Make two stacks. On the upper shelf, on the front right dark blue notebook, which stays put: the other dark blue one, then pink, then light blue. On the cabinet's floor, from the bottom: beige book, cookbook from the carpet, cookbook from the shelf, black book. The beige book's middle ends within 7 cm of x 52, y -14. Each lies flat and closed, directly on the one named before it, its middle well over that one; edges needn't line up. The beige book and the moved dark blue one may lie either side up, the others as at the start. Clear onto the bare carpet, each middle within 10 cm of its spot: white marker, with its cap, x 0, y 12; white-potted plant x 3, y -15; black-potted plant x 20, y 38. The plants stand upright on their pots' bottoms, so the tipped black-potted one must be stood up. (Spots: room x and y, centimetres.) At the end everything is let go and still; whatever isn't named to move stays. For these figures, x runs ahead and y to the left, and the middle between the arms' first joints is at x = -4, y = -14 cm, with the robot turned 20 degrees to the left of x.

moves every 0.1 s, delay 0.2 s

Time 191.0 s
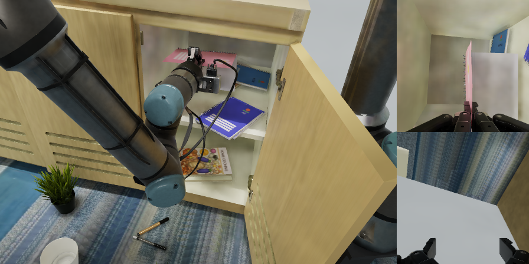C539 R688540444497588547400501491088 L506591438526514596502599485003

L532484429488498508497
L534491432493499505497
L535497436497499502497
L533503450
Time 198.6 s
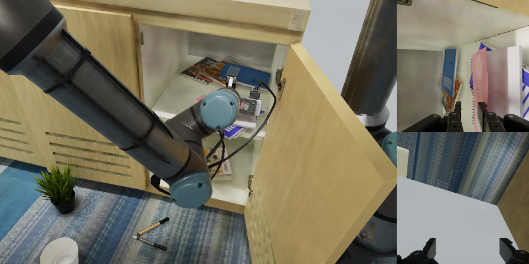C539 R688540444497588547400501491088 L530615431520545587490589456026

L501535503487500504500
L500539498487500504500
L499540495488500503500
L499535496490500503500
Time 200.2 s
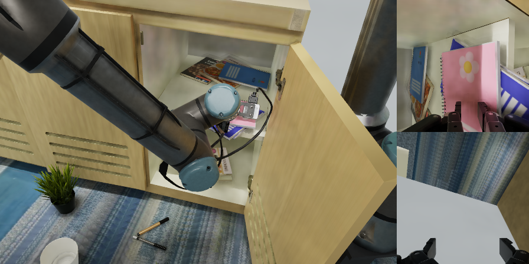C539 R688540444497588547400501491088 L530631434518562576487578439026

L499490499501501501500
L498480499
L498473509
L499469520502502501500
L501472543503503501500
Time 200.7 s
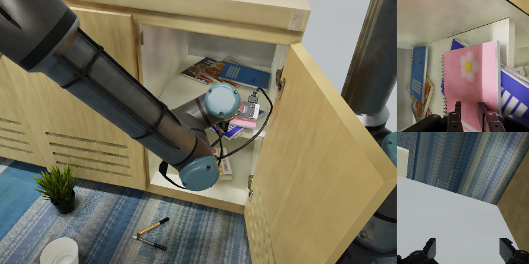C539 R688540444497588547400501491088 L530629434517562576486578439026

L504476562503505501500
L506482579504505501500
L506490590505505501500
L507497597507504501500
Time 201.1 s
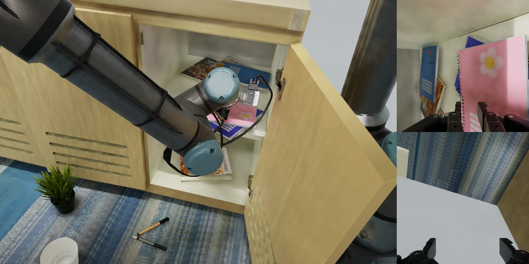C539 R688540444497588547400501491088 L530623444519561577483579441026

L508501600508503501500
L507505602508503501500
L506508602508504501500
L497507599503508503500
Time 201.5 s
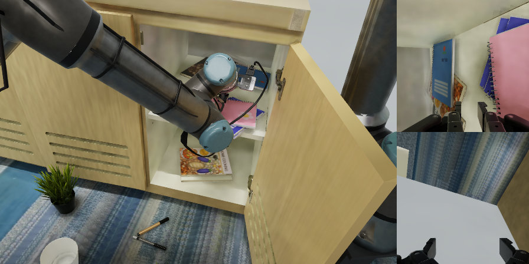C539 R688540444497588547400501491088 L532623464521558579481582446026

L489504596498512504500
L478501587491517507500
L469498578485522509500
L472502568484521509500
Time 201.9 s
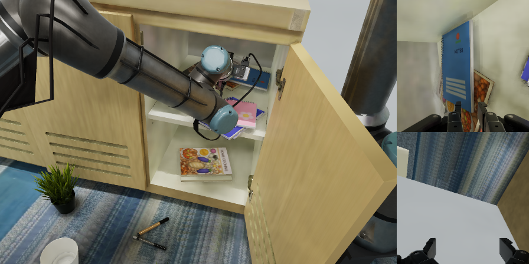C539 R688540444497588547400501491088 L532625488524556579476583449026

L477507560485520508500
L487514549489515506500
L497519541492510504500
L500516528495506503500
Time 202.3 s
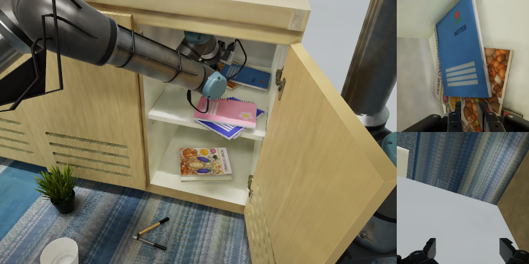C539 R688540444497588547400501491088 L526625506532567567461574445026

L502511517497503501500
L501506509
L501503504
L501501502
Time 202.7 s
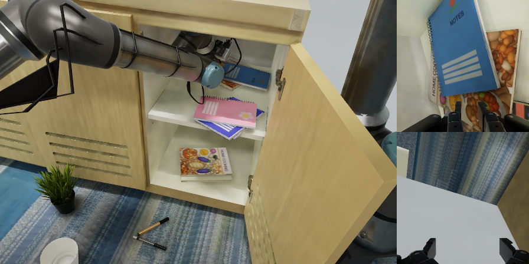C539 R688540444497588547400501491088 L526629514534571561455570444026

hold
hold
hold
hold
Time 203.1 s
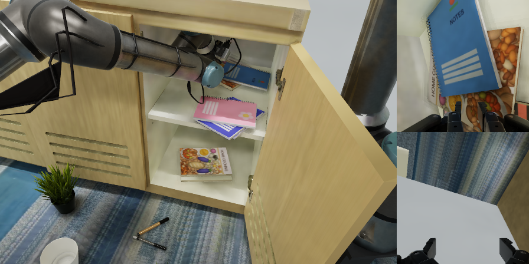C539 R688540444497588547400501491088 L526630514535572561455569444026

hold
L500501499
L500503498
L501504497
L501506496
L501506496
L501505496
L501505496
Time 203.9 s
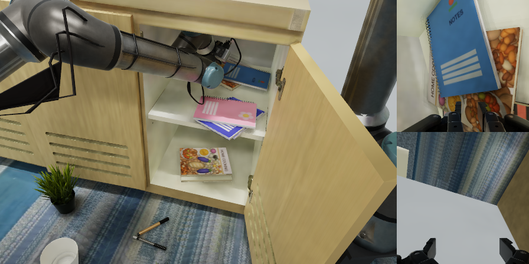C539 R688540444497588547400501491088 L526631514535572561455569444026

L501505496
L502504496
L501504497
L501504498
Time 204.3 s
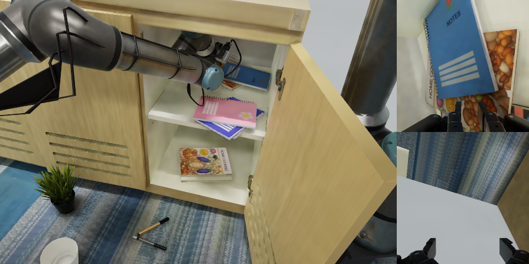C539 R688540444497588547400501491088 L526632513535572561455569444026

L501505499
L501505499
L500505499
L500504499
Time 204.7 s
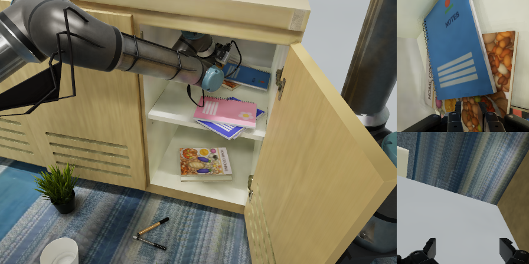C539 R688540444497588547400501491088 L526633513535572561455569444026

L500504499
L500504499
L500505499
L500505500
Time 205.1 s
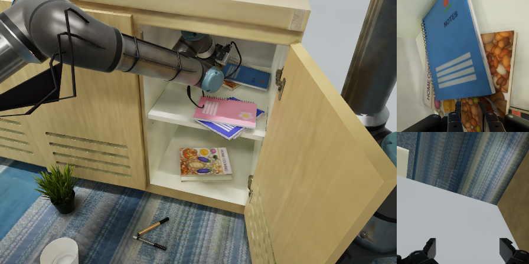C539 R688540444497588547400501491088 L526633513535571561455570444026

L500504500
L500503500
hold
hold
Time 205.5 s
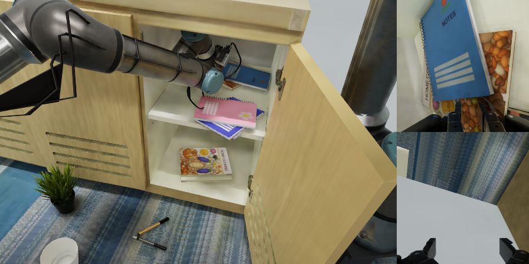C539 R688540444497588547400501491088 L526634513535572561455569444026

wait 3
L501500500
L501501500
L500502500
L500503499
L500503499
L500503499
L500503499
L500503499
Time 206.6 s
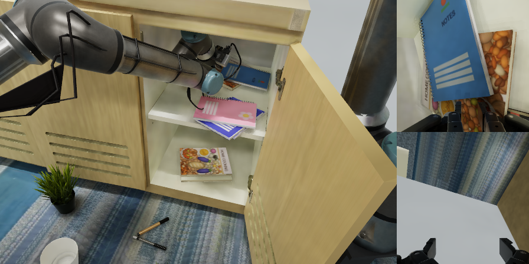C539 R688540444497588547400501491088 L527635513535571561455570444026

L500502499
L500502499
L500502499
L500502499
hold
L500500499
hold
L500499499
L500498499
L501498499
L502498498
L503498498
L504498498
L505498498
L505498498
L505499499
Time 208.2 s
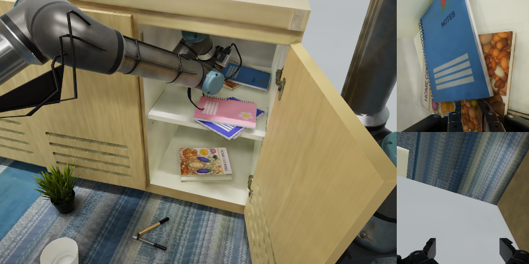C539 R688540444497588547400501491088 L527635512535572561455569444026

L504500499
L504500499
L504500499
L504500499
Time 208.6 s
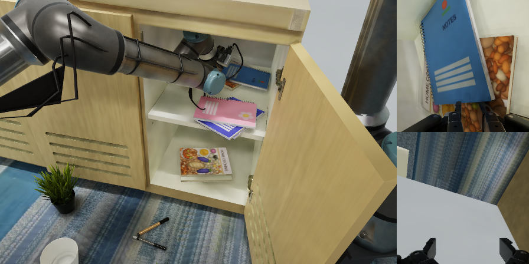C539 R688540444497588547400501491088 L528634512535572561455569444026

L503500499
L504499499
L504499499
L504499499
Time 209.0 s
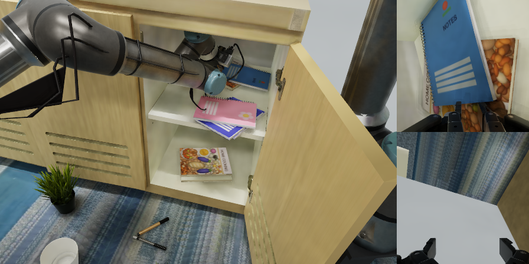C539 R688540444497588547400501491088 L529634512535572561455569444026

L504500499
L504500498
L503500498
L502500498
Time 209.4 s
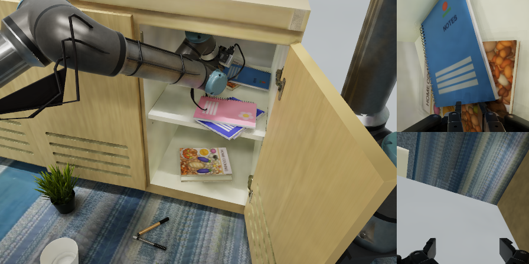C539 R688540444497588547400501491088 L530634512535571561455569444026

L502500498
hold
hold
hold
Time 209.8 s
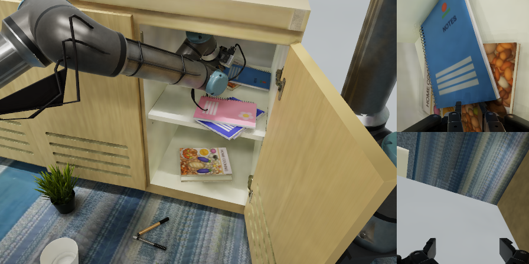C539 R688540444497588547400501491088 L530634512535571561455569444026

L501500500
L502500500
L503500499
L503500500
L503500500
L503500499
L503500499
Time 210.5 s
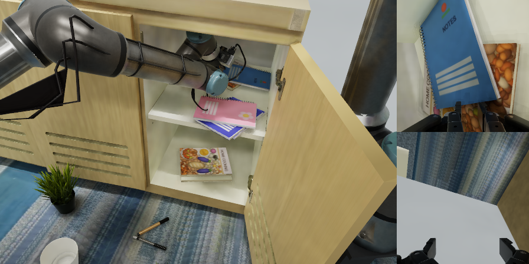C539 R688540444497588547400501491088 L530635512534572561455569444026

L503500499
L503500499
L503500499
L500500500
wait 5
L501499500
L501498500
L501496500
L501495500
L501493500
L501492500
L501490500
L501489501
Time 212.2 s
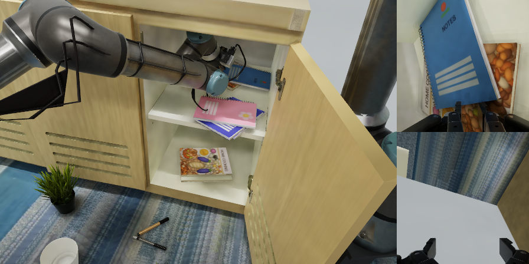C539 R688540444497588547400501491088 L530635512534572560455569443026

L501490501
L501492501
L501493501
L501494501
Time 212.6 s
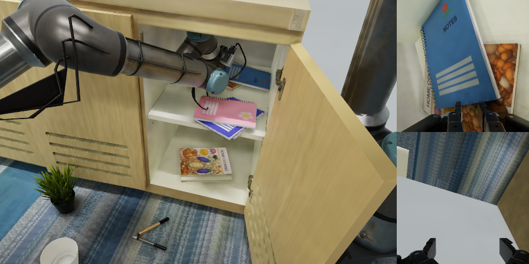C539 R688540444497588547400501491088 L531634512534572560455569443026

L501494501
L501496501
L501497500
L501498500
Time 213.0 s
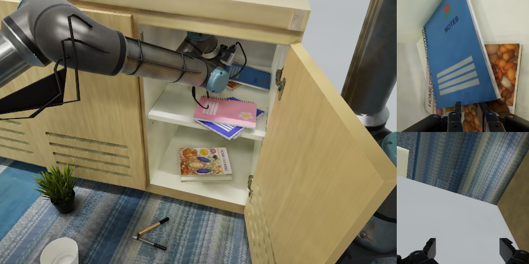C539 R688540444497588547400501491088 L531633512534572560455569443026

hold
hold
hold
L500498500
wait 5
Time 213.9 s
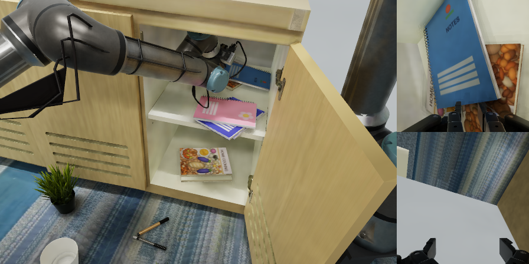C539 R688540444497588547400501491088 L531632512534572561455569444026

hold
L499501500
L498501500
hold
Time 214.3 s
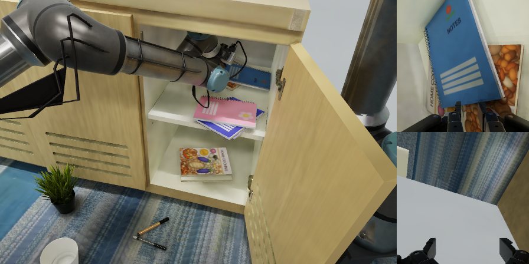C539 R688540444497588547400501491088 L531632512535572561455569444026

hold
hold
hold
hold
hold
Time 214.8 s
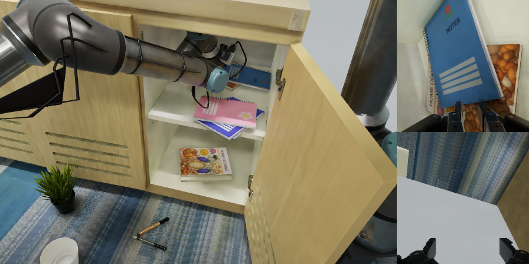C539 R688540444497588547400501491088 L531632512535572561455569444026

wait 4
L502495494501498499514
L504490487503496498514
L512488477504493495514
L521488469505491494514
L533491463506490492507
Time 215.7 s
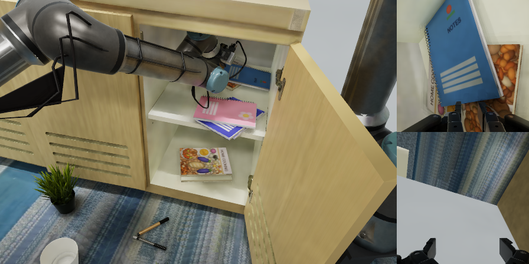C539 R688540444497588547400501491088 L531631511534571562456570444030

L542495460506489491500
L548501461506488491500
L551506463506487491500
L547517470505488493500
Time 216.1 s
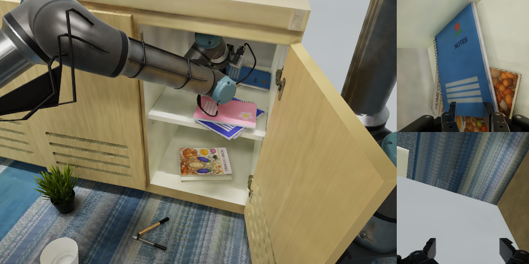C539 R688540444497588547400501491088 L537628503533566568465575444040

L543521477504489494500
L533525486503492496500
L525526493502495498500
L516522496501497499500
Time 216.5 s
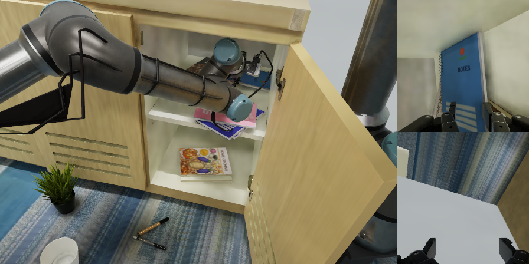C539 R688540444497588547400501491088 L550631495530560574477580445040

L509516498
L505511499
L502508499
L501506499
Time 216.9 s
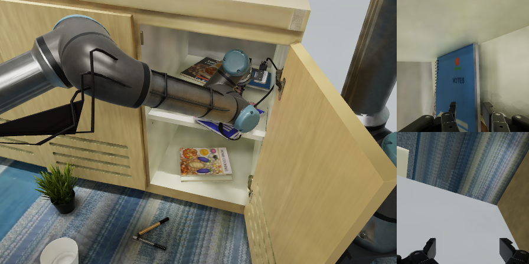C539 R688540444497588547400501491088 L553635494528559576479581445040

L501505499
L501504499
L500503499
hold
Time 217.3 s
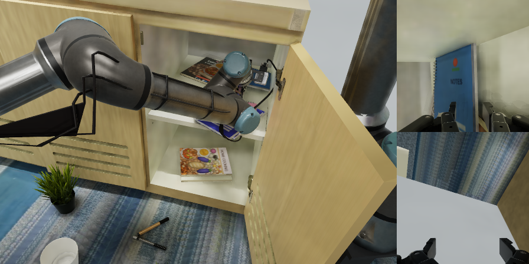C539 R688540444497588547400501491088 L554636494528559576479581445040

hold
hold
hold
hold
hold
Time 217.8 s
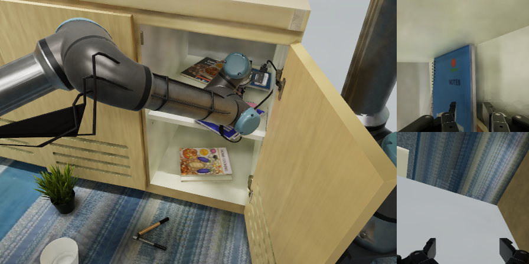C539 R688540444497588547400501491088 L554637494528559576479581445040

L500498500
L501498501
L501497501
L501499501
L502501502
L502504502
L501507502
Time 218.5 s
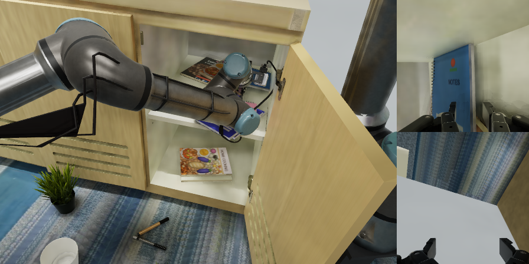C539 R688540444497588547400501491088 L554637494528559576479581445040

L500510502
L500509503
L500508504
L501506505
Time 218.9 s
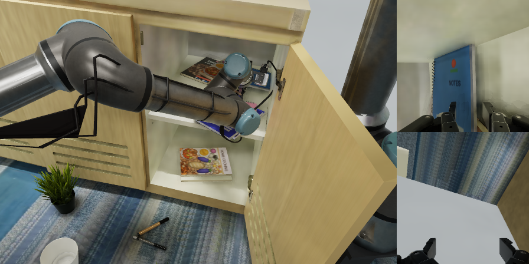C539 R688540444497588547400501491088 L554637494528559576479581445040

L501505506
L501505506
L501504506
L500504506
